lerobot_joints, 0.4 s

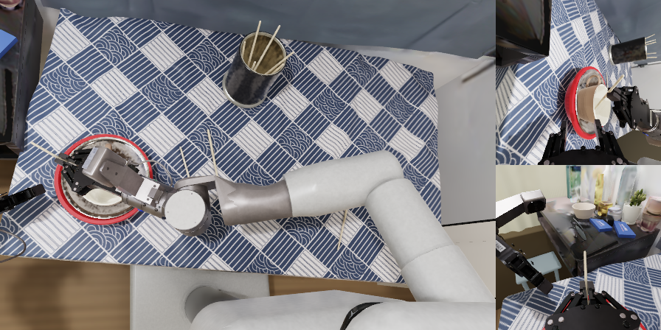R joints 63 -5 -109 -83 71 -1 -34, 338 332 126, 43 85 -30, 89 -45 0, 3. L joints 69 61 -47 -99 -93 52 -39, 282 388 95, 48 -70 -53, 5 -58 81, 43. Camera 152 181 840, 23 -26 -94, -6 -97 25
{"right_j1.pos": 63.2, "right_j2.pos": -5.3, "right_j3.pos": -108.5, "right_j4.pos": -83.4, "right_j5.pos": 70.8, "right_j6.pos": -1.3, "right_j7.pos": -33.7, "right_grip.pos": 5, "left_j1.pos": 68.7, "left_j2.pos": 60.9, "left_j3.pos": -47.5, "left_j4.pos": -99.4, "left_j5.pos": -92.6, "left_j6.pos": 52.4, "left_j7.pos": -39.3, "left_grip.pos": 61}

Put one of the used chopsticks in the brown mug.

{"right_j1.pos": 59.3, "right_j2.pos": -4.8, "right_j3.pos": -106.9, "right_j4.pos": -81.5, "right_j5.pos": 66.8, "right_j6.pos": -0.5, "right_j7.pos": -31.9, "right_grip.pos": 0, "left_j1.pos": 68.7, "left_j2.pos": 60.9, "left_j3.pos": -47.5, "left_j4.pos": -99.4, "left_j5.pos": -92.6, "left_j6.pos": 52.4, "left_j7.pos": -39.3, "left_grip.pos": 61}
